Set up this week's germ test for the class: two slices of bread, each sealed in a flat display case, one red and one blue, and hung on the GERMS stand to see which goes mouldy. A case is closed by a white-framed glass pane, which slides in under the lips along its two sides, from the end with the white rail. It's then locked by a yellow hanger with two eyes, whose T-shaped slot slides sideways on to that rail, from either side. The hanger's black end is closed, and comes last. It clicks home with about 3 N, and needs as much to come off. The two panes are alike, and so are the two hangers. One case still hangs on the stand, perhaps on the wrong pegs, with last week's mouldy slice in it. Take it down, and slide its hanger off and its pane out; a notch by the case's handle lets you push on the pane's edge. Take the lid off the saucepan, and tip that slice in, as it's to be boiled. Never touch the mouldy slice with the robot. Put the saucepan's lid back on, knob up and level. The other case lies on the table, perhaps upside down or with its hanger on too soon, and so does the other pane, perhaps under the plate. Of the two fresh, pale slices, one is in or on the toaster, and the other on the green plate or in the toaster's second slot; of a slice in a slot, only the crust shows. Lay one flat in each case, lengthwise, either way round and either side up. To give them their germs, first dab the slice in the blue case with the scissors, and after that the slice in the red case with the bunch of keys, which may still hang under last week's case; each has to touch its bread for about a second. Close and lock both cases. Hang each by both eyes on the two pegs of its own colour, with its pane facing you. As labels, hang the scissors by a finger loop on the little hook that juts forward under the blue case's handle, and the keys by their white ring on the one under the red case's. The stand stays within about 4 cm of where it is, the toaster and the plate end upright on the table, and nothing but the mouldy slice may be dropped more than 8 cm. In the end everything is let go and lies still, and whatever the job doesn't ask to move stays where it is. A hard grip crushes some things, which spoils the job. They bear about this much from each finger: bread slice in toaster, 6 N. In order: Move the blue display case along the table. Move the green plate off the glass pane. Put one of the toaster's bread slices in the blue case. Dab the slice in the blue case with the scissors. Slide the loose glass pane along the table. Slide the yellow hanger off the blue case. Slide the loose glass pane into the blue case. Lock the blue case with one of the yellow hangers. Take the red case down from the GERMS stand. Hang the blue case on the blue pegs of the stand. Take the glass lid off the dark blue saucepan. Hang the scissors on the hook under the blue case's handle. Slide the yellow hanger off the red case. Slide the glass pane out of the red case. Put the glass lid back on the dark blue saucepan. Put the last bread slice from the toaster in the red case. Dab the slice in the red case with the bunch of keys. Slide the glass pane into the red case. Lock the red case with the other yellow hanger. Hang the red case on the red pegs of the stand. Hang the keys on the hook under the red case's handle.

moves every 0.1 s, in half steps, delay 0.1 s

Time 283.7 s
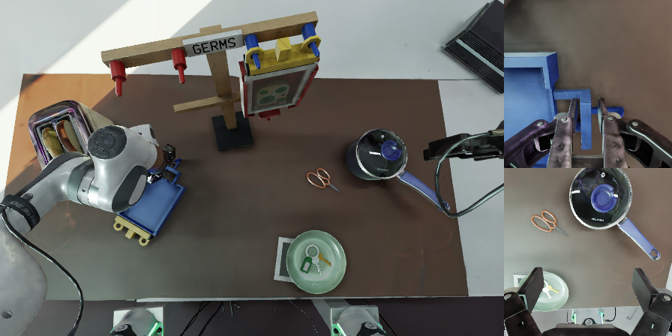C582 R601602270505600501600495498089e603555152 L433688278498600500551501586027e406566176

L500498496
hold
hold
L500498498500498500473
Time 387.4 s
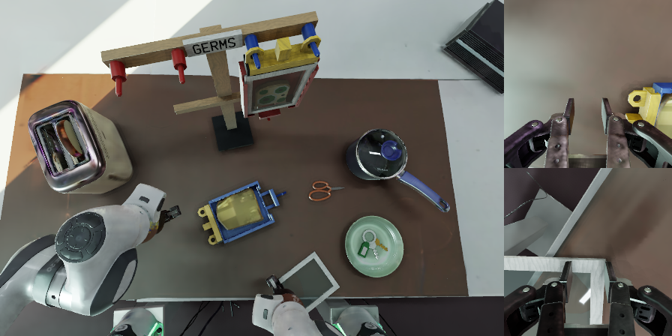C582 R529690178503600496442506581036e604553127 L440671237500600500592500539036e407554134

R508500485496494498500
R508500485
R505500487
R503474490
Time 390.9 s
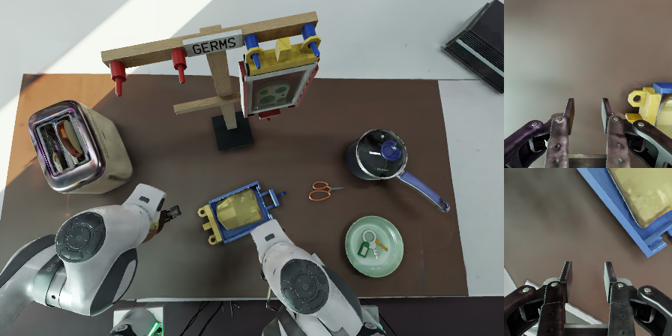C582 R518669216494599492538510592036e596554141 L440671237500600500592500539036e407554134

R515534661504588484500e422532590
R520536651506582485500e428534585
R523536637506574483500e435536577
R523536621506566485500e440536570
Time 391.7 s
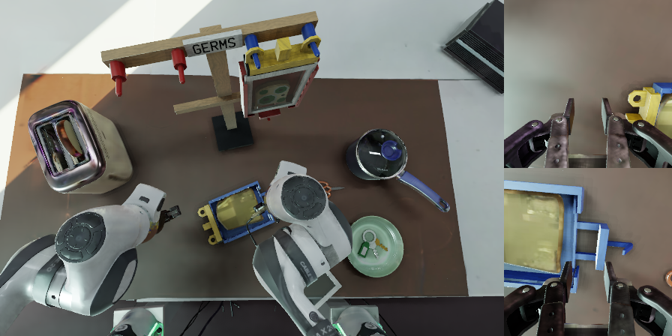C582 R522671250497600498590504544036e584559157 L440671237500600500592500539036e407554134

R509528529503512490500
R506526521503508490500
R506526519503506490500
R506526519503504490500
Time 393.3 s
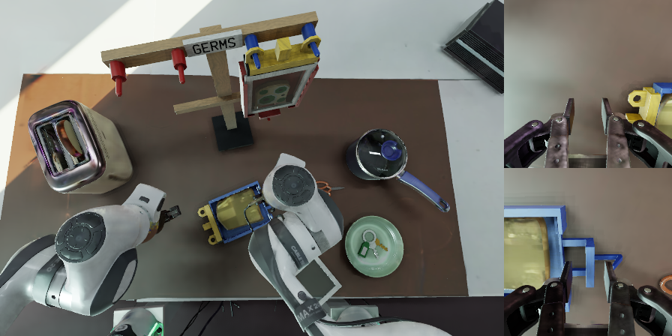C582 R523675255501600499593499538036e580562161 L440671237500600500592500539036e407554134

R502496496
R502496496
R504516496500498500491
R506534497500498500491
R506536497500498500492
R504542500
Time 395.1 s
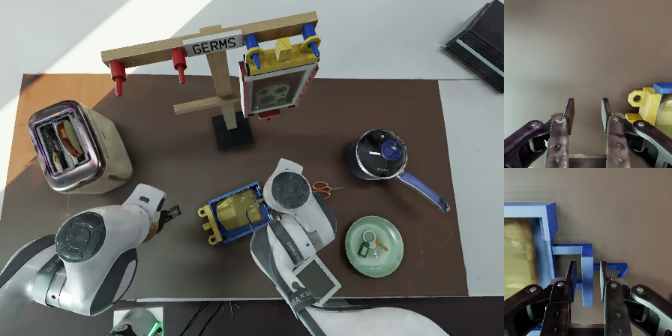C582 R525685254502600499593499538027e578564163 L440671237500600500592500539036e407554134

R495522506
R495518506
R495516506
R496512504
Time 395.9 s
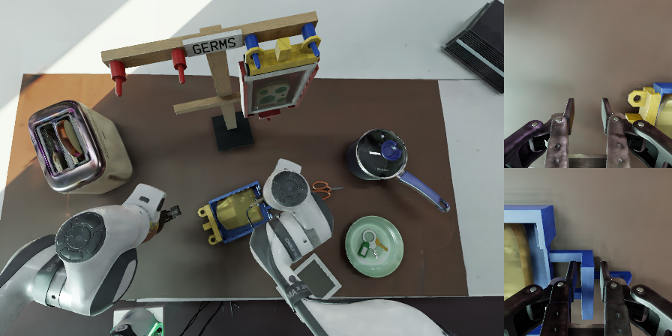C582 R525689254501600499592499538027e576565165 L440671237500600500592500539036e407554134

R498496502
hold
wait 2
R500500500500500500473
R500500498500500500473
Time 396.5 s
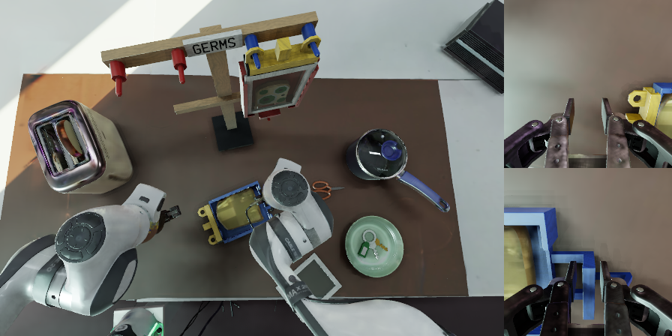C582 R524688255501600499592500538026e576565165 L440671237500600500592500539036e407554134

R500500498500500500475
R502500498500500500488
R502500498500500500488
R502500498500500500488
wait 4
R500502498502500496490
R500504498505500492490
R500504498505500492490
R500504498505500492490
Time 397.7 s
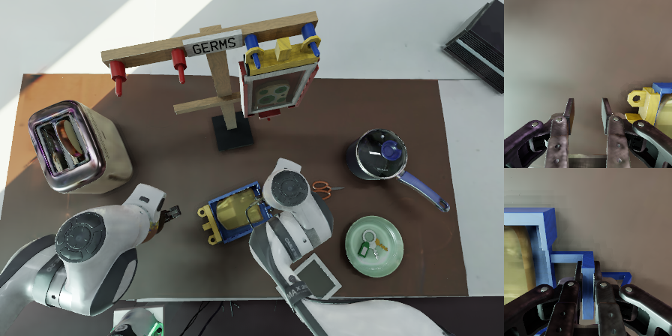C582 R524688255501600499592500539012e576565165 L440671237500600500592500539036e407554134

R502504500505502492490
R504504500505502492490
R504504500503502492490
R502504500
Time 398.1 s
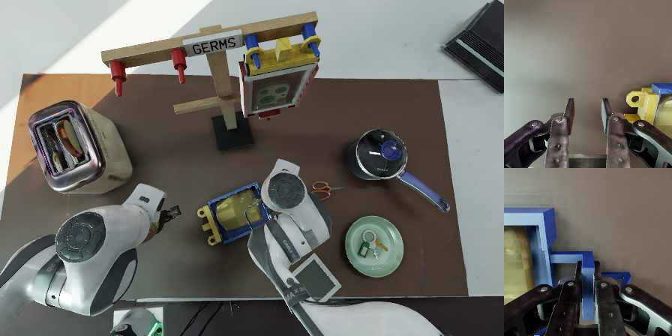C582 R524688255503600501592497539012e576565164 L440671237500600500592500539036e407554134

R502504500
R502504500
R502504500
R502504500
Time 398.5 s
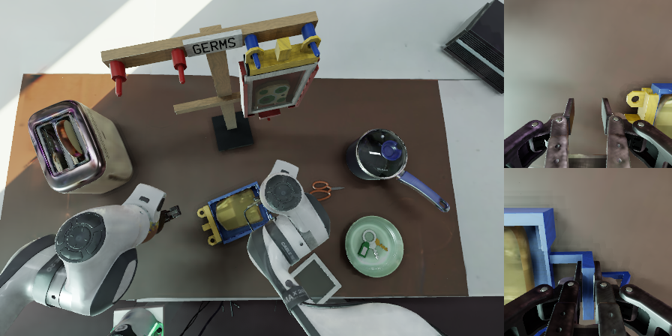C582 R524688255504600501592496538012e576565164 L440671237500600500592500539036e407554134

R502504500
R502504500
R502504500
R502504500 L527506515500500500464
R502504500 L551512530500500500464
R502504500 L551514530500500500466
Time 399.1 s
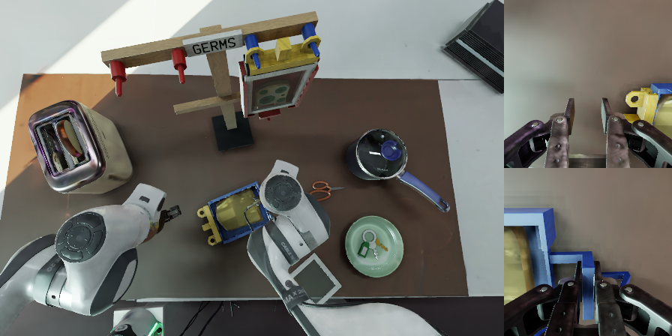C582 R524688255504600502592496538013e575565164 L441671238500600500592500539018e408554136

R502504500 L566522539500502500483
R502504500 L573528546
R502504500 L583530553
R502504500 L566526543
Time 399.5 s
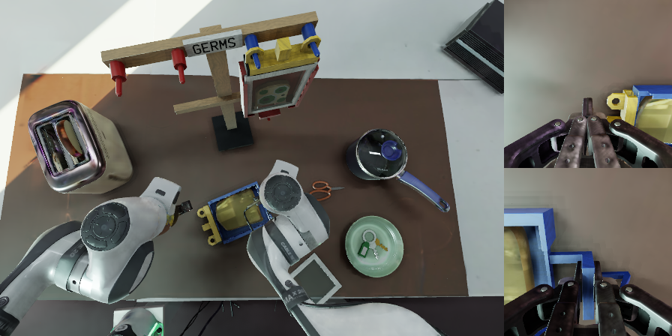C582 R524688255504600501592496538013e575565164 L449673242500600500592500539000e409554142

R502504500 L554540536
R502504500 L541554531
R502504500 L528560521
R502504500 L521564514
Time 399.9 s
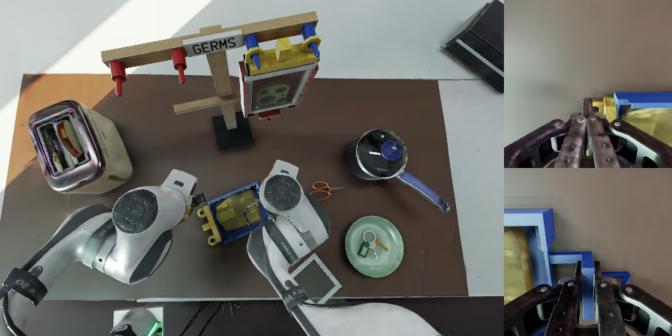C582 R524688255504600501592496538013e575565164 L457678246500600500592500538000e410556152

R502504500 L515560510
R502504500 L511558507
R502504500 L508540505
R502504500 L508524503
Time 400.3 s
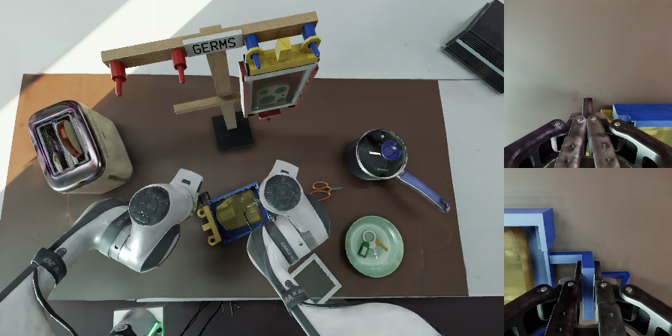C582 R524688255504600501592496538013e575565164 L458686247500600499592500538000e410558158

R502504500 L509512493
R502504500 L512504485
R502504500 L512502479
R502504500 L513502475
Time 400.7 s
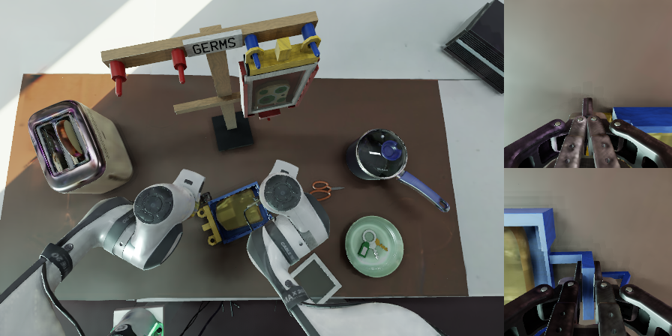C582 R524688255504600501592496538013e575565164 L459688247500600498592500538000e411559160

R502504500 L509502473
R502504500 L507500473
R502504500 L505498470
R502504500 L506498464
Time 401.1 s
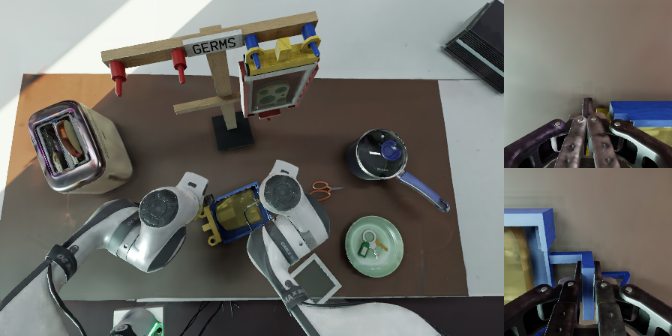C582 R524688255504600501592496538013e575565164 L461689245500600498592500538000e411559160

R502504500 L512496447
R502504500 L518496431
R502504500 L521494422
R502504500 L521492420
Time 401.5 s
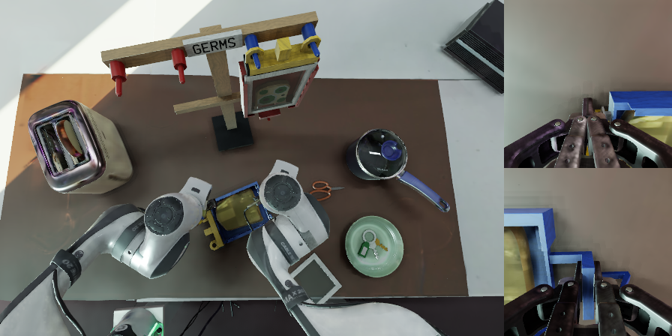C582 R524688255504600501592496538013e575565164 L463690241500600498593501538000e412558158

R502504500 L519490420
L517490421
R502504500 L516490423504496498500
L516490423504496498500
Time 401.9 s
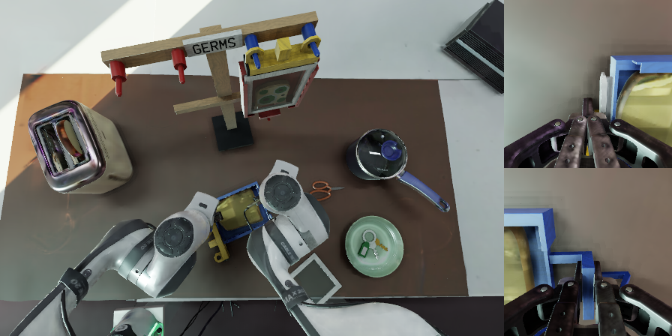C582 R524688255504600501592496538013e575565164 L468690231499600498593502537000e413557152

L518492424504496498500
L520492424504498496500
L520492426504498496500
L516492425504498498500
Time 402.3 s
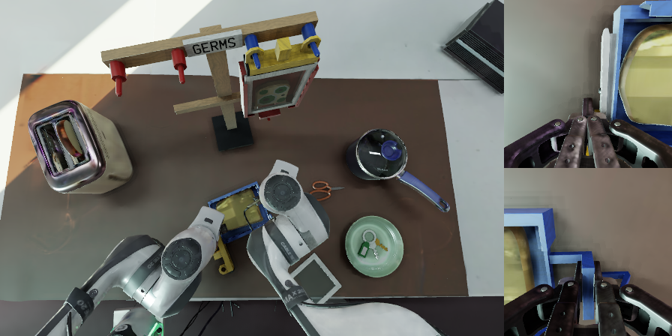C582 R524688255504600501592496538013e575565164 L472690222499600498593502537000e413555146

L514492427506496499500
L514492427506496499500
L506492446504498498500
L498492466
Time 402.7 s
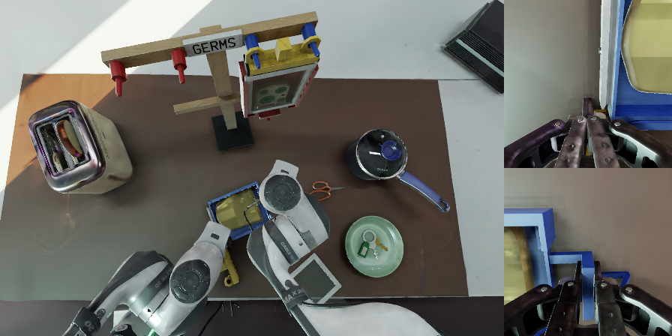C582 R524688255504600501592496538013e575565164 L476690212499600498593502537000e413555141

L489482489504498496500
L484474502504496496500
L483440504
L481408504
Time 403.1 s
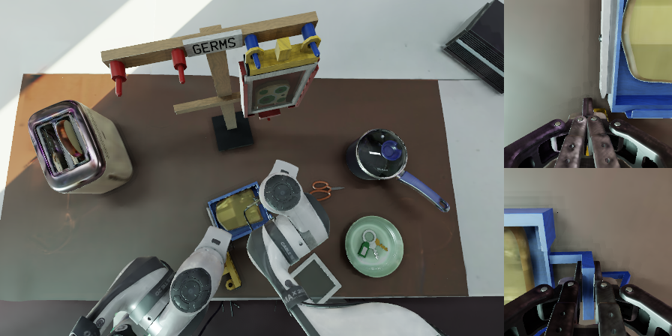C582 R524688255504600501592496538013e575565164 L476688211500600499592501538000e413554138

L484390500
L488386499
L491416493
L493452487
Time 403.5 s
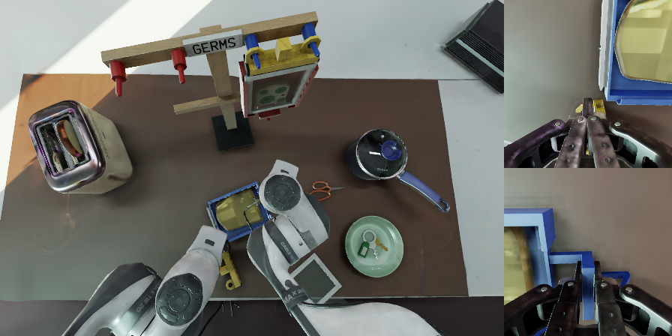C582 R524688255504600501592496538013e575565164 L474675213499600500592501540000e410554130

L496480485
L498494486
L498498486
L497498488
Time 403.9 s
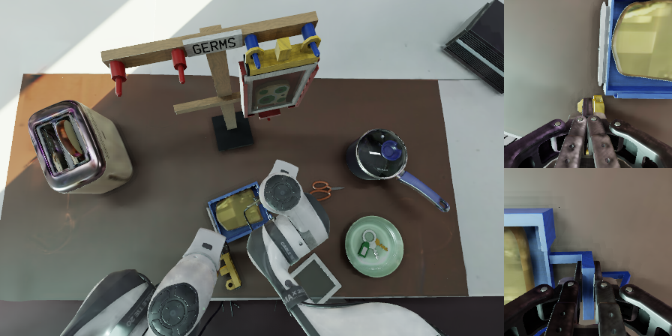C582 R524688255504600501592495538013e575565164 L474671213499600502592500540000e409554126

L497498490
L495498491
L495498493
L494498495
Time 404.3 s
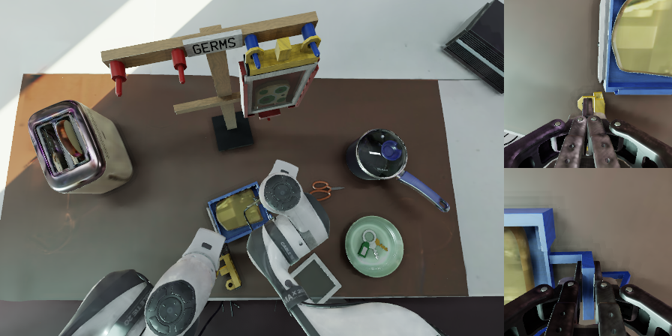C582 R524688255504600501592495538013e575565164 L474671212500600500592500539000e409554126

L494496497
L496496498
hold
hold
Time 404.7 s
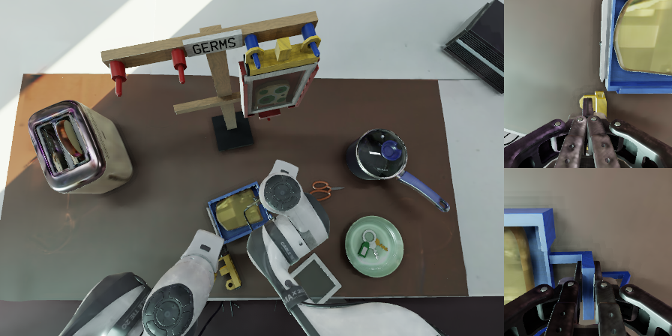C582 R524688255504600501592495538013e575565164 L474671212500600500592500538000e409554125

hold
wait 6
L503504494500504504500e502500504
L507510477503512510500e502500500
L511516451508524521500e499500492
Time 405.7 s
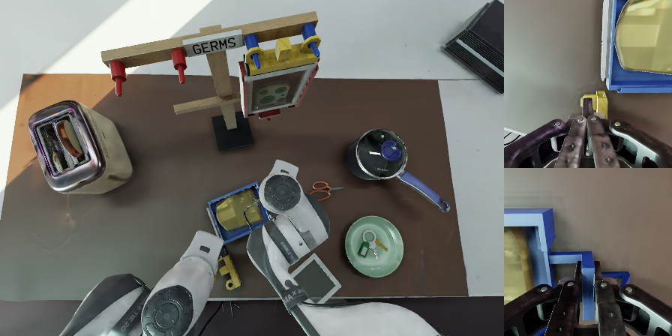C582 R524688255504600501592495538013e575565164 L474671211500600500593500538000e408554124

L512524427514538534500e498502482
L510526409525548545500e495504473
L509520400535558550500e488504462
L506512404547564551500e481506456
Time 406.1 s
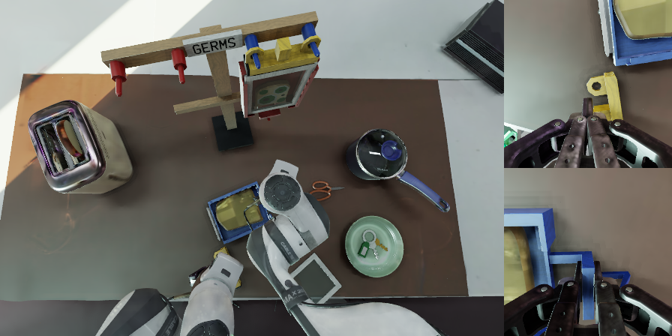C582 R524688255504600501592495538013e575565164 L476675199485599506597514518000e408554122

L504498412555570548500e473508449
L506484424564572543500e466508446
L515472437569574536500e460510445
L524462446570574526500e455510449
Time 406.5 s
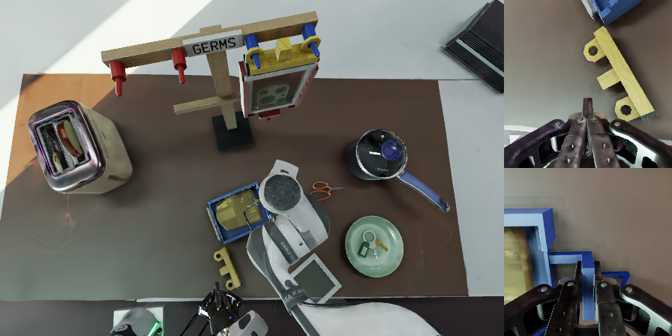C582 R524688255504600501592495538013e575565164 L477676184469587538592538489000e405555117

L533456453565570517500e455510455
L539454460557562508500e456510463
L537456470548552503500e463508470
L532464481534536500500e472508477
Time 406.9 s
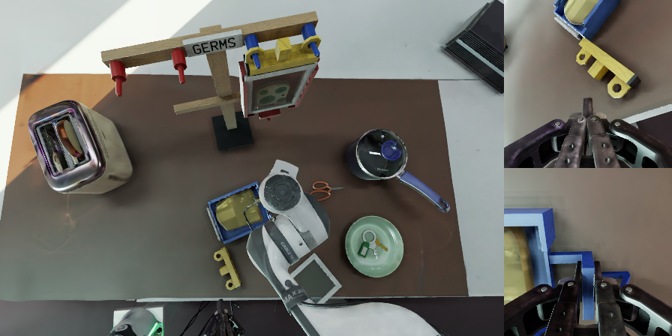C582 R524688255504600501592495538013e575565164 L482671174481565573578555471000e399556112

L523474492523522496500e482506484
L518482502515512496500
L515486506511508495500
L516490504509508495500
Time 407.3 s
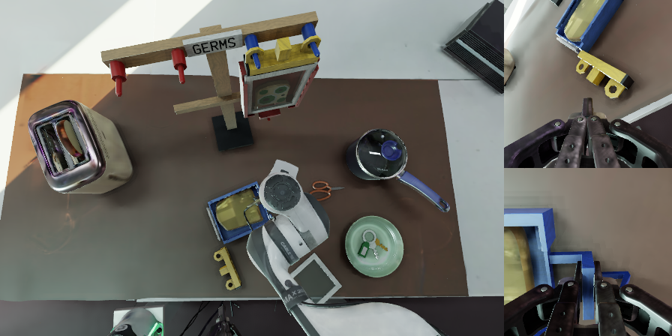C582 R524688255504600501592495538013e575565164 L483669173485561578576558469000e397557110

L516490504509508495500
L516490504509508495500
L512494499507506495500
L510496497502504496500
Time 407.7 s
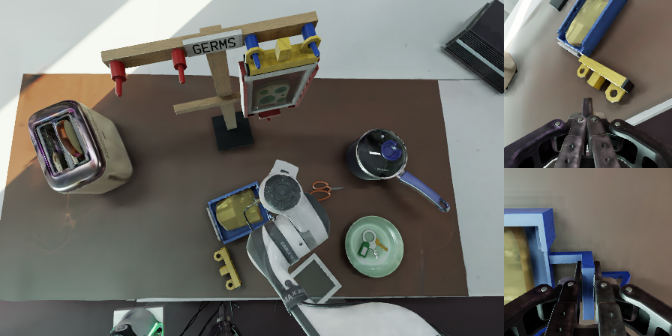C582 R524688255504600501592495538013e575565164 L484668174487559580575558470000e397557110

L506498497
L504500498
hold
hold
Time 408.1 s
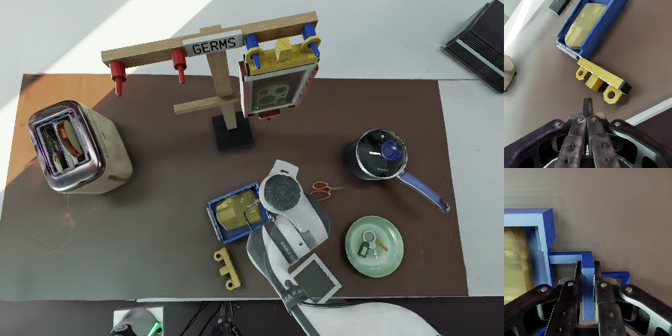C582 R524688255504600501592495538013e575565164 L485668173489558581576557469000e397557110

hold
hold
L500502502502502502500e504498504
L504502502503506508500e514494516
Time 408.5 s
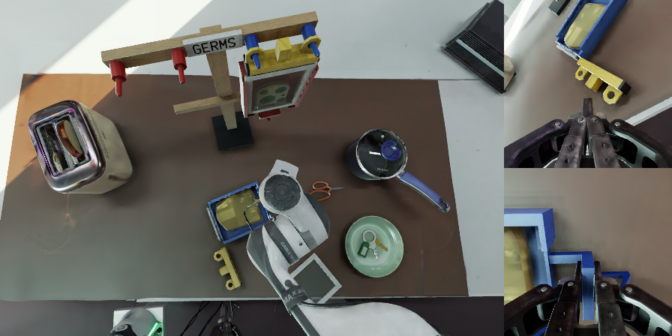C582 R524688255504600501592495538013e575565164 L485668173489558581576557469000e397557110

L508506503508512519500e529490533
L514512502511520529500e550486554
L524520501516528542500e578482579
L538530498519534550500e608482600
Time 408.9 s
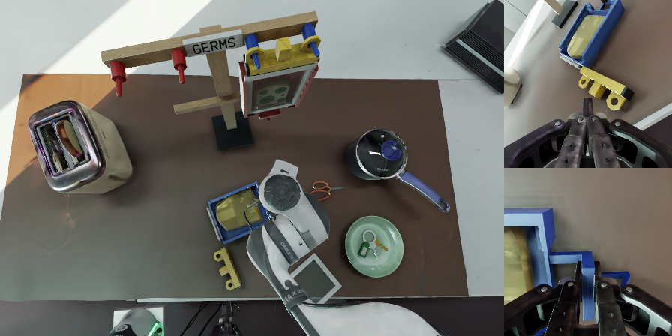C582 R524688255504600501592495538013e575565164 L486666175494549587567566467000e399556113

L559540498522538557500e636490615
L581546495526542557500e663502624
L604556489530546558500e684518623
L619566479532548554500e697538616
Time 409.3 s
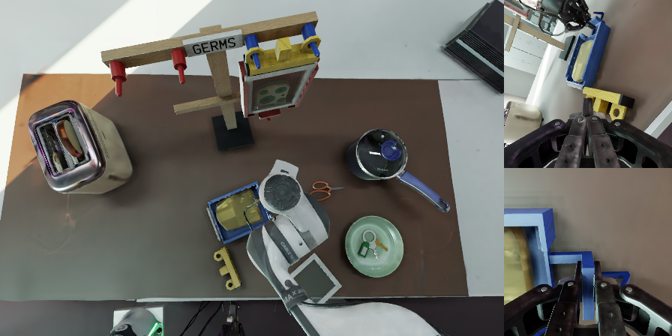C582 R524688255504600501592495538013e575565164 L495667175508532594540586467000e412556123

L628576466537550548500e704560599
L634584452538550542500e702578582
L632590438538548534500e694594563
L625594427537546528500e682606546
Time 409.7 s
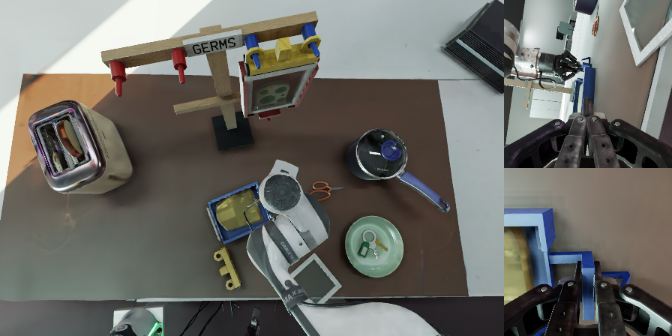C582 R524688255504600501592495538013e575565164 L512672169530517594517596477000e432560133

L611594420534542522500e666612530
L593592420530536517500e645612518
L574586430525530513500e622604509
L556574446521520508500e598592505
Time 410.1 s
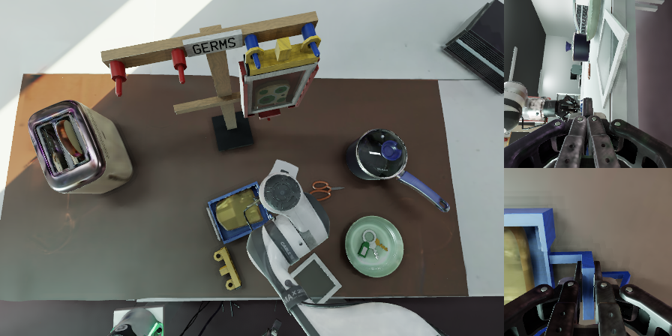C582 R524688255504600501592495538013e575565164 L527682155554505584505599491000e451571137

L538558468515510506500e572572504
L523542488511502505500e550552503
L516530504508496505500
L511522511506494505500
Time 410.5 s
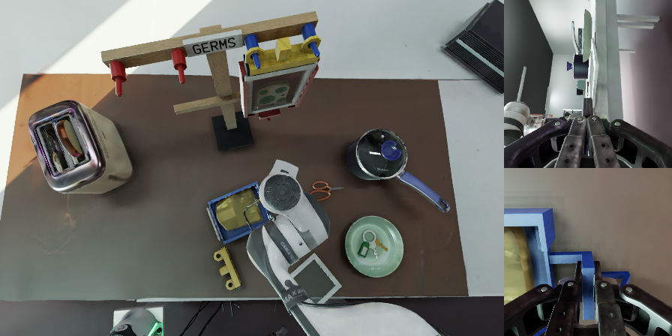C582 R524688255504600501592495538013e575565164 L532687148562501578503600496000e459579137

L509520513506494505500
L507522513506494505500
L507522513506494505500
L507522511506494505500
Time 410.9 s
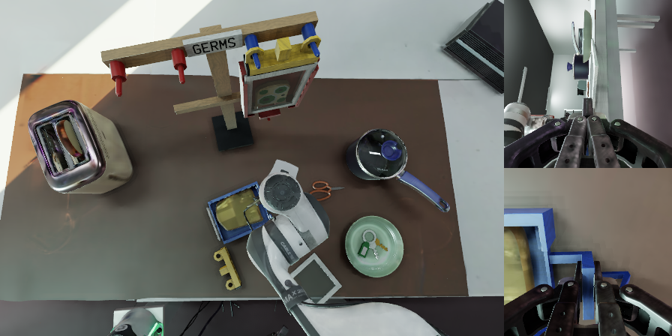C582 R524688255504600501592495538013e575565164 L533688149562501579503600497000e460579137

L503520506504496502500
L502516500
L500508498
hold
